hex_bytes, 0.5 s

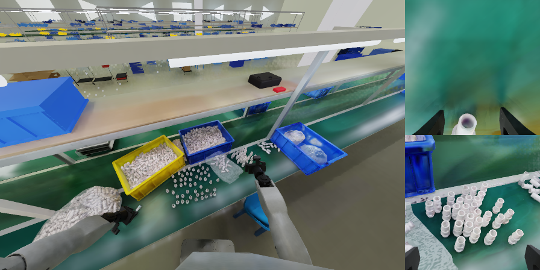R 378 752 438, 10 44 89, 99 -17 -3, 89. L -481 965 160, 17 92 36, -89 -1 45, 47. Base. Camera 981, 0 72 69, 100 -1 0

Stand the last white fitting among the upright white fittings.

80080080080080080002F7E27C18038227F17FB78E800800800
